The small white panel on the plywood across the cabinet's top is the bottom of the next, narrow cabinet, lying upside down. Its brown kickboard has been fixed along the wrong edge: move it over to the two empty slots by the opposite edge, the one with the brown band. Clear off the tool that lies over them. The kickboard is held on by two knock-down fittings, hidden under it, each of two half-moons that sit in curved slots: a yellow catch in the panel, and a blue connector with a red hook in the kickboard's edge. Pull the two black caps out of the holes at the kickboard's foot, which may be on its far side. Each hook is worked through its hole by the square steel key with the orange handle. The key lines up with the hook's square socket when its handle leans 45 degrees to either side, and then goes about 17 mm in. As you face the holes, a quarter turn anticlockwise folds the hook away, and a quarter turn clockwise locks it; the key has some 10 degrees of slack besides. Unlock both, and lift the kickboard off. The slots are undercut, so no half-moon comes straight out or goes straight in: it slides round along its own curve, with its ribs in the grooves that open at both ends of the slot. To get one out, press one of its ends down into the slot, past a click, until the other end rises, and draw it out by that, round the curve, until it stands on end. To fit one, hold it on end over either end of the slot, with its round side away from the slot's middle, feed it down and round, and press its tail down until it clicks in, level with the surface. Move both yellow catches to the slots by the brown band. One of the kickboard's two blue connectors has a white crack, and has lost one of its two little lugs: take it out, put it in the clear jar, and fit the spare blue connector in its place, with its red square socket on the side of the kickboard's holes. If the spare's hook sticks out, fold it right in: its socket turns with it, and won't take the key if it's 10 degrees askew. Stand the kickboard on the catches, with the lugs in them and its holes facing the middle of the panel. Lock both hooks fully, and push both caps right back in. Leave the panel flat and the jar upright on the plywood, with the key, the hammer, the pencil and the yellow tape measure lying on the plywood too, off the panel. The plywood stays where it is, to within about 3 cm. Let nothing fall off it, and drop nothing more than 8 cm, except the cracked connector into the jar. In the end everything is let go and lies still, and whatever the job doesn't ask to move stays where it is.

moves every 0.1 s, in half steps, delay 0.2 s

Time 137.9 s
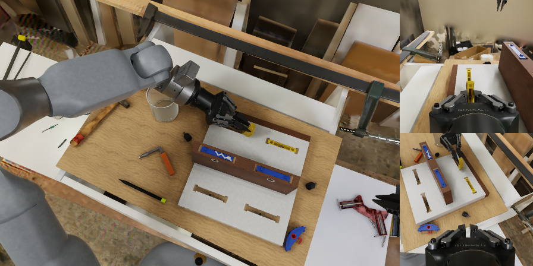C568 R586649274463584540573500568008e580585161 L534678323579553469464499407012e413597293

L496512502514500535500
L495514502515500537500
L496512502515502537500
L496510502514502535500
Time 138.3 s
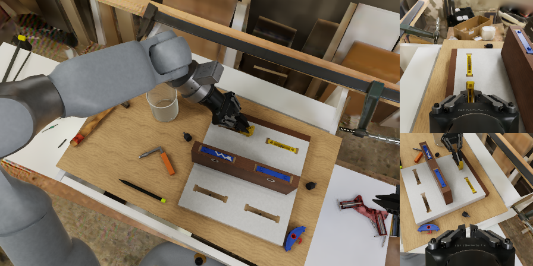C568 R586649274463584540573500568008e580585161 L533681323562574475465498406012e425587286

L495510502514500535500
L493510503515500537500
L492510501515502537500e552496490
L491510504515502537500e546504499
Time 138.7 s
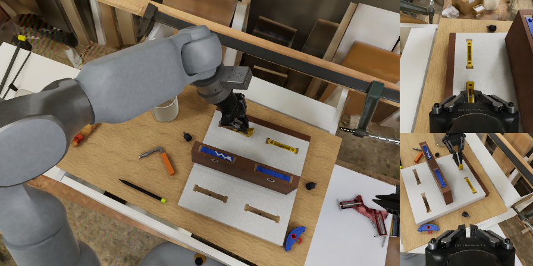C568 R586649274463584540573500568008e580585161 L532684324540590483465498406012e439582280

L491510504512500536500
L493508503507498521500
L496504502501498506500
L496502502
